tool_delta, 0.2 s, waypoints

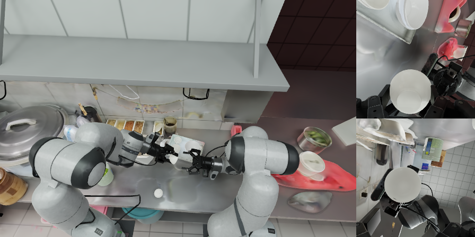R 41 944 492, -99 -6 10, -11 18 -98, 88. L -7 971 517, 86 50 -13, 52 -83 22, 65. Camera 1144, 1 76 65, 100 -2 0

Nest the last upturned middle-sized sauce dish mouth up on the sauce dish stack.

R500495509500494513499 L485511489477498510460
